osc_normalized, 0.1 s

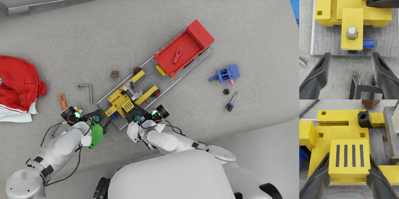R 281 49 45, 77 40 -49, 46 -89 0, 30. L 266 129 57, 34 -57 -75, -88 -48 -3, 41. Camera 204 9 1023, 9 -3 -100, -22 -97 1

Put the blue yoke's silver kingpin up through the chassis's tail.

[0.000, 0.000, 0.000, 0.000, 0.000, 0.000, 1.00, -0.005, 0.005, 0.006, 0.000, 0.000, 0.000, -1.00]
